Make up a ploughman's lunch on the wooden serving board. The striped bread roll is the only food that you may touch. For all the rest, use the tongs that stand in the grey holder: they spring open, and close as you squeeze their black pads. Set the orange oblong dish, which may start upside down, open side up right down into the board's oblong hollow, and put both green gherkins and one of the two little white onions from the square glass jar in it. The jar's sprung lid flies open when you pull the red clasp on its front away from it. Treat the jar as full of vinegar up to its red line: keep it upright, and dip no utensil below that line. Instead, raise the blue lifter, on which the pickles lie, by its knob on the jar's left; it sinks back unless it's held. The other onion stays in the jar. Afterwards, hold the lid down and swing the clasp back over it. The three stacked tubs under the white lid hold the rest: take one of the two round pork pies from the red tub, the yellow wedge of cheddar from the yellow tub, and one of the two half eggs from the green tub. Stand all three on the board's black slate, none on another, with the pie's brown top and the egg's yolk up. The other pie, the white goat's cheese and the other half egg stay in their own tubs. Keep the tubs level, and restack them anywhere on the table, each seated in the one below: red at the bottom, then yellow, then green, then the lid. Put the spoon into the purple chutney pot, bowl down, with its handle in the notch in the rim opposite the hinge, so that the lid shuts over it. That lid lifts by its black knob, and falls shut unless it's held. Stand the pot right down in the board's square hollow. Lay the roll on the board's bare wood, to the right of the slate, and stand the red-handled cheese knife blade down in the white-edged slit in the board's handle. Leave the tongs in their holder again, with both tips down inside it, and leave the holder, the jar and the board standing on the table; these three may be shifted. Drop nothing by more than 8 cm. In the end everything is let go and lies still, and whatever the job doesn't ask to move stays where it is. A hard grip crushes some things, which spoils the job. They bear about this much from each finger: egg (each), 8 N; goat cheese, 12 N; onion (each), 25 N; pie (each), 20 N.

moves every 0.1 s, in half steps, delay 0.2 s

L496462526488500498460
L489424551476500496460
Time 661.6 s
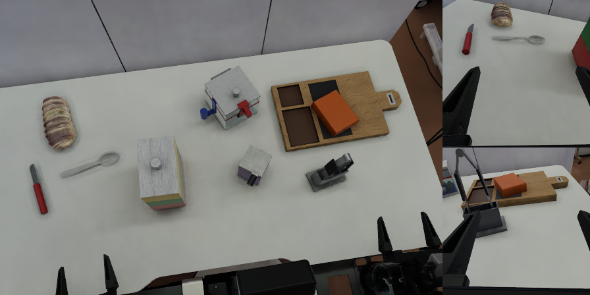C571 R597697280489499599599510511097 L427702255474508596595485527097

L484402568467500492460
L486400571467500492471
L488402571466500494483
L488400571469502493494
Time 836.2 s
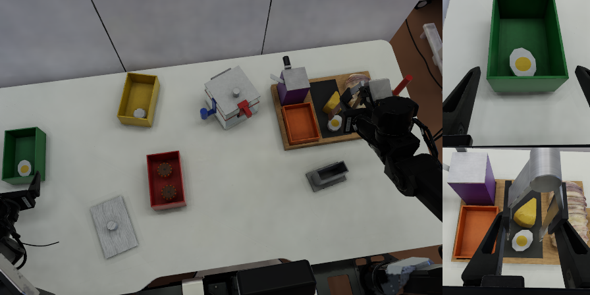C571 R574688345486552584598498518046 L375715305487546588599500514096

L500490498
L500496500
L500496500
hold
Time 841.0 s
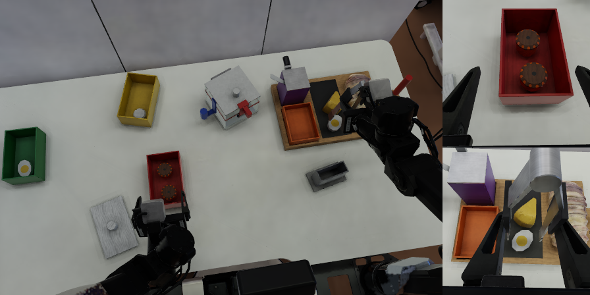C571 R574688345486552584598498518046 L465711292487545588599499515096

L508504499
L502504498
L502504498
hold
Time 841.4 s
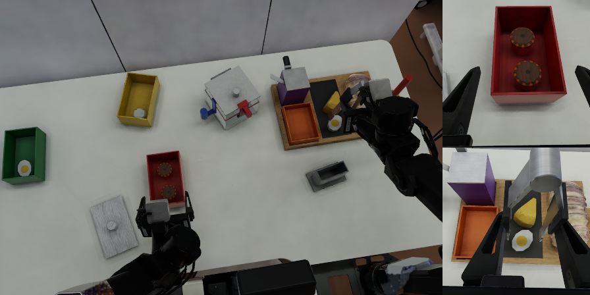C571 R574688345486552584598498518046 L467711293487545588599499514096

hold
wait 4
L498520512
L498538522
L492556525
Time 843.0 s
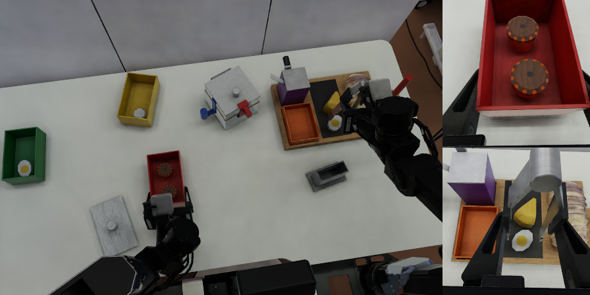C571 R574688345486552584598498518046 L467722298487545588599499515083

L500502500500500500478
L498502500500500500479
L498466500
L498430500
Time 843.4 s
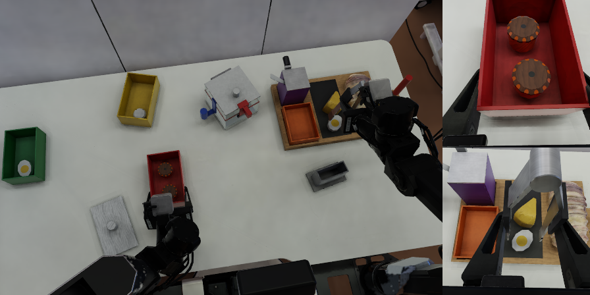C571 R574688345486552584598498518046 L467722298487544589599499515082

L500436502
L507454507507498493490
L503486505
L502492502
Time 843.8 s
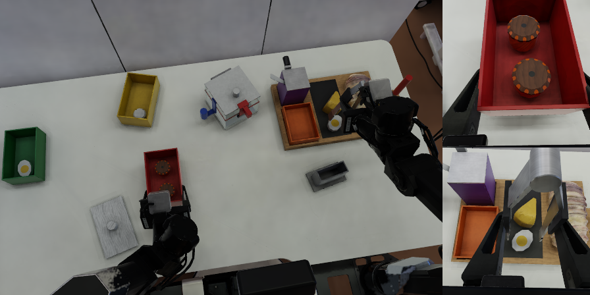C571 R574688345486552584598498518046 L466715297487546588599501515082

L501490504
L501488504
L502490502
L502492502
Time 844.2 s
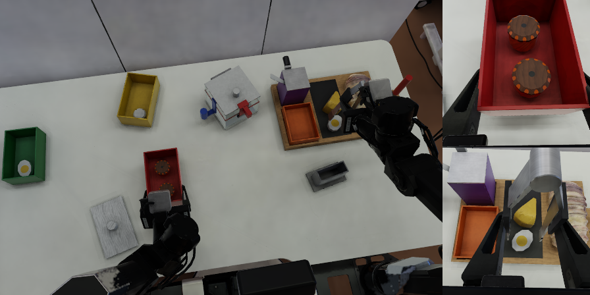C571 R574688345486552584598498518046 L466715297486547587599502515082

L500494500
L500496500
hold
hold
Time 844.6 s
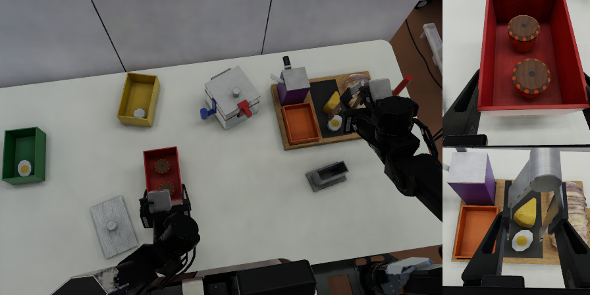C571 R574688345486552584598498518046 L466714298486546588599501515082

hold
R471500489500490500500 L530502503500512500490
R441500478500478500500 L558504508500524500490
R424500471500472500500 L574508509500530500490
R418498468500470500500 L574512509498528502490
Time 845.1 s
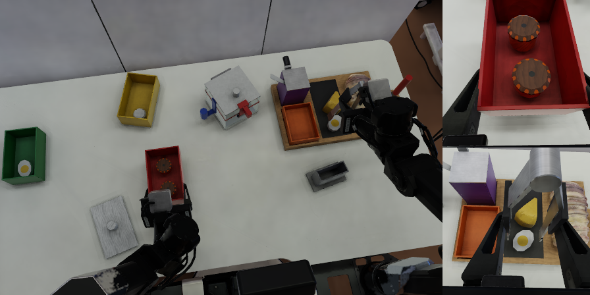C571 R572688345484552584598498520046 L469713298490545589599500511082

R418498468500470500500 L576510509498528502490
R418500468500470502500 L574508509498528502490
R418500468502470502500 L560522506500522502490
R418500470502470500500 L548538504500518502490
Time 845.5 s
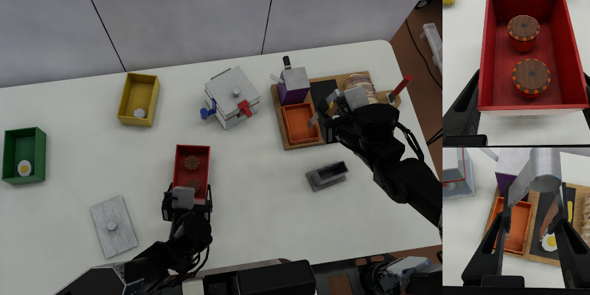C571 R559688339469553579593498537046 L483714300507546589600500492082

R418502468500472500500 L540550503498516502490
R416504467498472500500 L521544497495510503490
R416504467498470500500 L505532497497504506490
R418504470498470498500 L500520498
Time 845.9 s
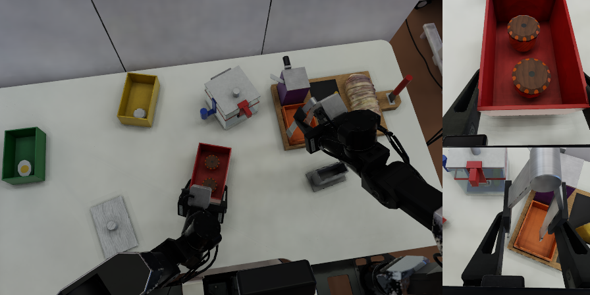C571 R545687334456551574585498553046 L492719301517545588598499481082

R418506470498470498500 L500516498
R416506467500470500500 L501512496
R420508468498472500500 L501508496
R420508468498472500500 L501508496
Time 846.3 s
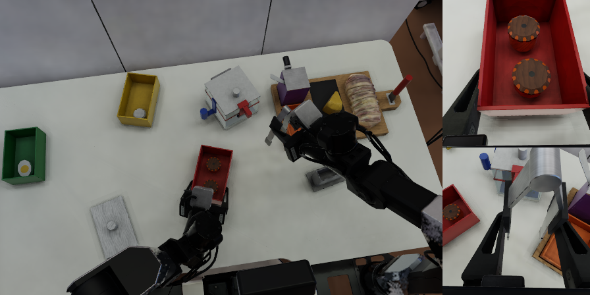C571 R531687329443551564574497567046 L492722301518545588598500480082

R418506468498470500500 L498508498
R418508468498472498500 L498508498
R420510468498472498500 L498508498
R422510468498472498500 L498506498
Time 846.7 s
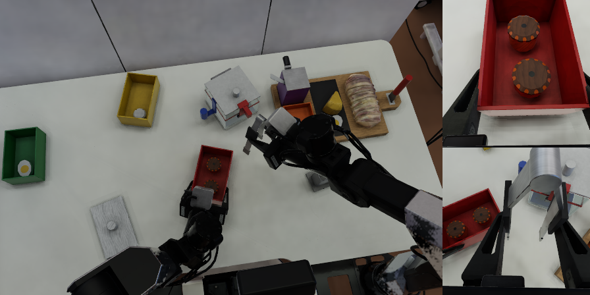C571 R517687324432551553561498579046 L493722301518545588598500480082

R430510472498476498500
R447510479498482500500
R457516480498484500500
R464518486500488498500
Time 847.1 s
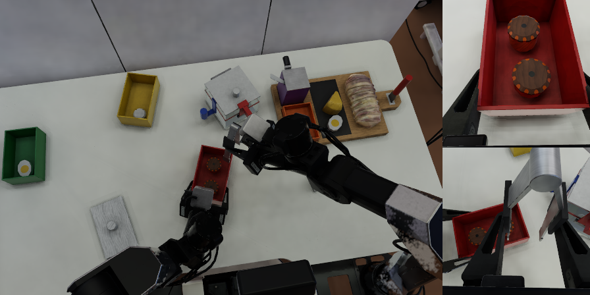C571 R504687319425551542547497588046 L493722301518545588598500480082

R468518486500488498500
R472516487500490500500
R477512490498492500500
R481510491498494500500
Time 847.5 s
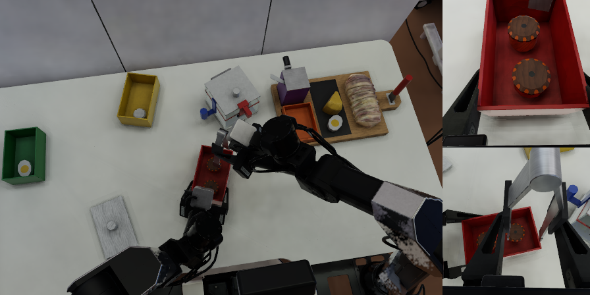C571 R498689317422552536541497591046 L493722301518545588598500480082

R481510493500494500500
R481510491500492500500
R481510491500492500500
R487506494
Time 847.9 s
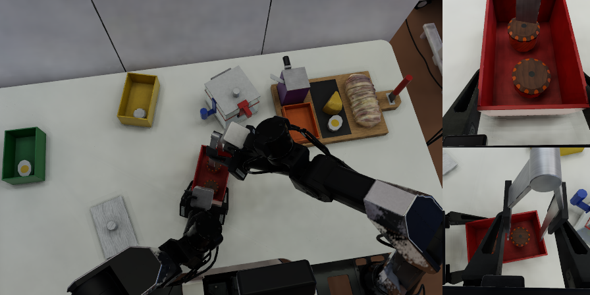C571 R495690316421552533537497593046 L493722301518545588598500480082

R493504495
R494502497
R496502497
R496500497
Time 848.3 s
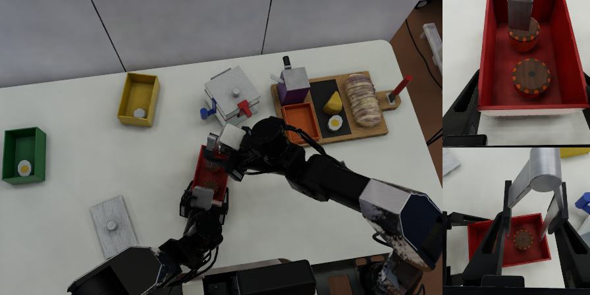C571 R494691315420552532535497594046 L493722301518545588598500480082

R497500495
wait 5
R504502503500516500500
R508504503500532500500
R505526497500524500500
R500542490500510500500
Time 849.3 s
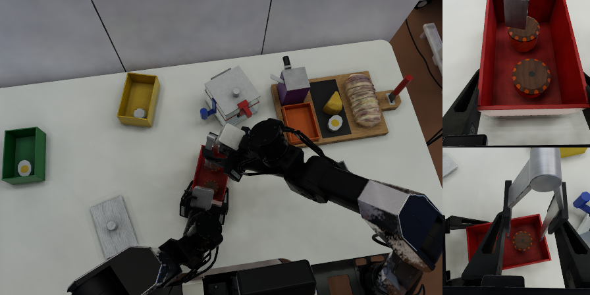C571 R494692316423552537542497591046 L493722301518545588598500480082

R503562494
R503572496
R504558499
R504538501
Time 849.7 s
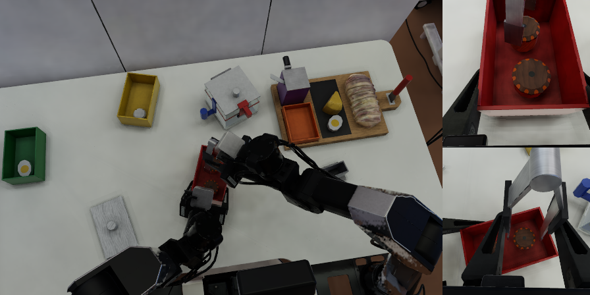C571 R494698315425550543548497587046 L493722301518545588598500480082

R502516502500502500478
R502504502500502500478
R504504501500502500483
R504502503500502500483
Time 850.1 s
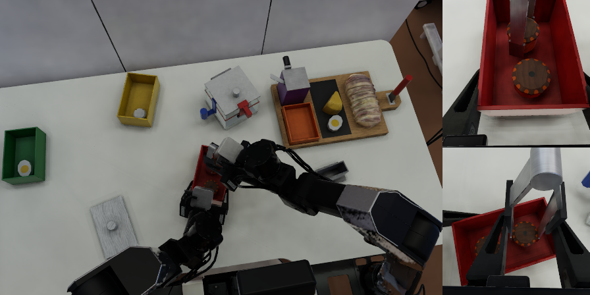C571 R494704315426551543548497587041 L493722301518545588598500480082

R502502502498502498484
R502472502
R502442502
R500416502
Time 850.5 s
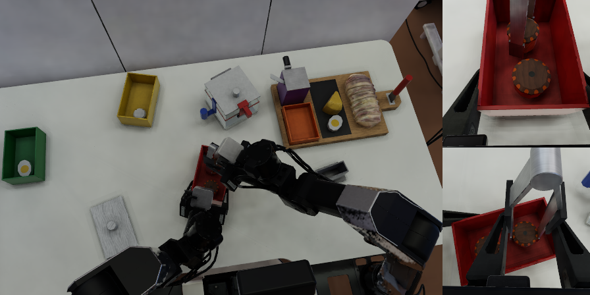C571 R494704315426552543549497587041 L493722301518545588598500480082

R498398502505502507490
R500426502505502507490
R500460500503500507490
R500486500
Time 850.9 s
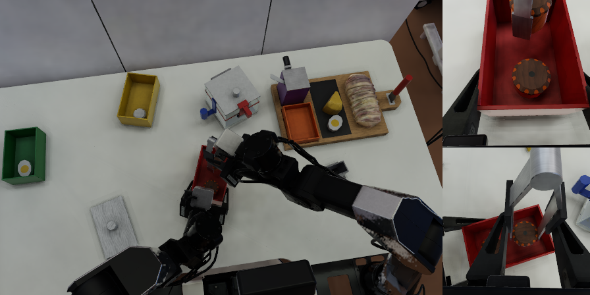C571 R494693315427554543549497587041 L493722301518545588598500480082

R500494500
R500494502
R500494502
R500494502
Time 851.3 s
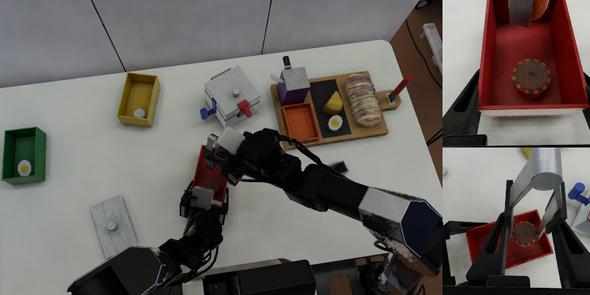C571 R494691315427552544549497587041 L493722301518545588598500480082

R500494500
R500494500
hold
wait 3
R518482513500506500490
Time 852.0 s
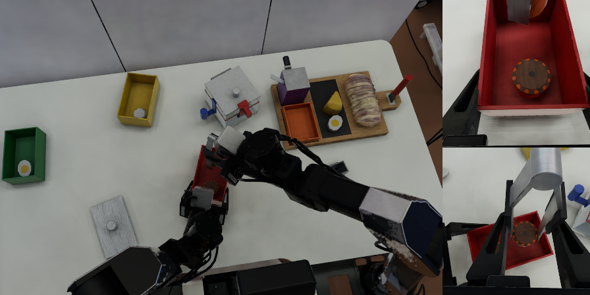C571 R494690315426552544549497587041 L493722301518545588598500480082

R538464529500512500490
R550446541502518500490
R539454533502514502490
R541456531502514502490
R547458534500516500490
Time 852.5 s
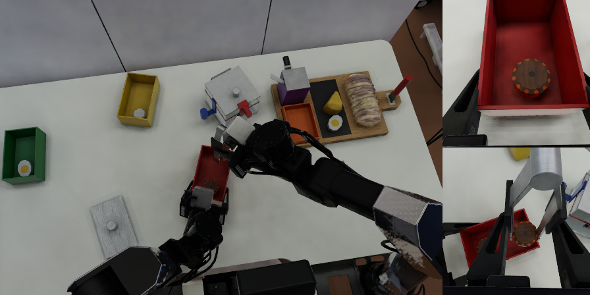C571 R500685319429552548555497584041 L493722301518545588598500480082

R555450544502518500490
R541460535504514501490
R545466536502514500490 L477490504
R552472539500516500490 L454480506
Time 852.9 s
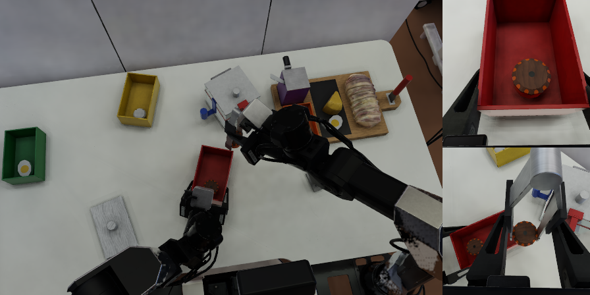C571 R507677325433552554562498579041 L493722301518545588598500480082

R563466549500520500490 L438474508500496500490
R548474537502516500490 L454474508503494496490
R550480539502516500490 L452476510503496494490
R558486542500516500490 L439480512
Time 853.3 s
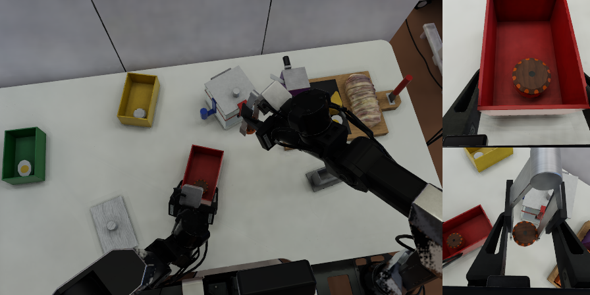C571 R516671331439552560569498573041 L485721301517548586598502480082

R568486552500520500490 L422476515507494497490
R552488539500516500490 L445476513507494497490
R552494539500516498490 L447478511505496495490
R559500545500516498490 L439476514507498495490
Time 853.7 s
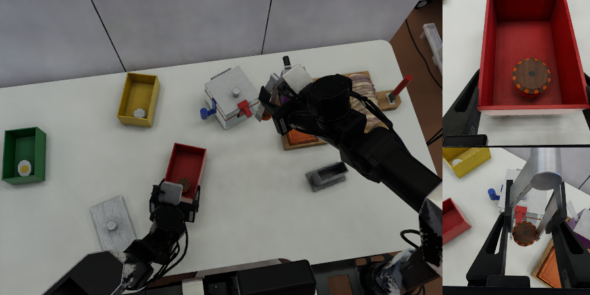C571 R526668338445552566576498565041 L474720302516549586598502481082

R568502552500518498490 L420476517507492497490
R554502540500514500490 L443478513507492497490
R554504540498514500490 L445476513507494497490
R559506545498516498490 L439478512507498497490
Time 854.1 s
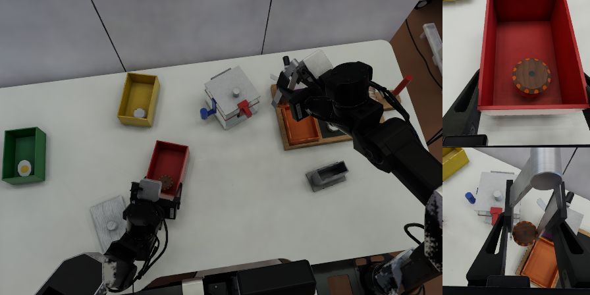C571 R535667345451551571581498558041 L463719304516549586598501482082

R570506553498520498490 L420476515507494497490
R552510541498514498490 L441478512506494499490
R552512541498514498490 L441478512506492499490
R559510547498516498490 L436476515508496499490
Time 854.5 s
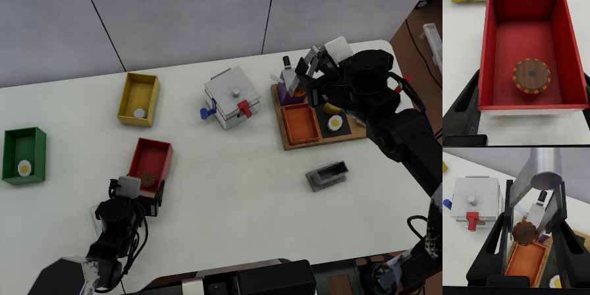C571 R545666352458551575587498550041 L452719305515549586598500482082

R568508552498518498490 L420474519508494499490
R552510539498514498490 L441476514508494499490
R552518539498516498490 L439476514508494501490
R559522545498518498490 L434478515508498501490
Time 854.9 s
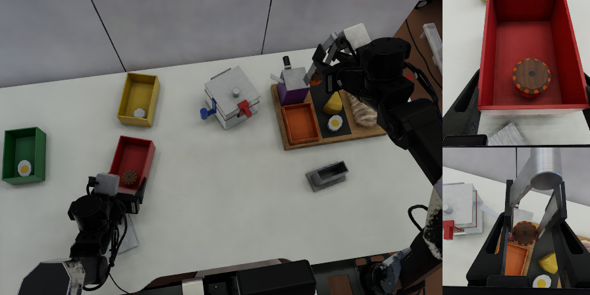C571 R555666360465551579591498542041 L440718306514549586599499484082

R568524552498520500490 L416476518506492501490
R552522539498516500490 L439482514506494501490
R538546529496514497490 L439484514506494501490
R527568521496514497490 L433486515506498501490
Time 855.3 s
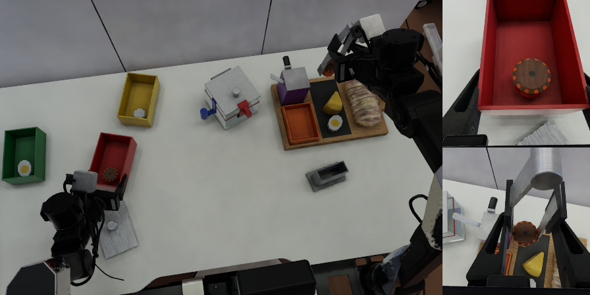C571 R564668366472551582594498533041 L429716308513548587599499485082

R526588517496516499490 L414486518506494503490
R519566509496510499490 L441486512506494503490
R510566502494508497490 L460504509504496503490
R506570501498508498490 L470520509
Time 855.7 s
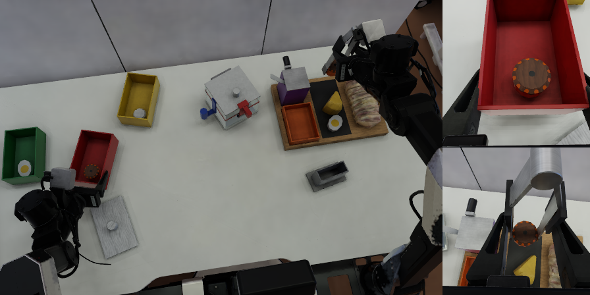C571 R569678370479550584597498525041 L417716309512547587599499487082

R502588498496510497490 L464532510
R501568496494506499490 L475520506
R496568497 L489512502
R498574500 L496510501
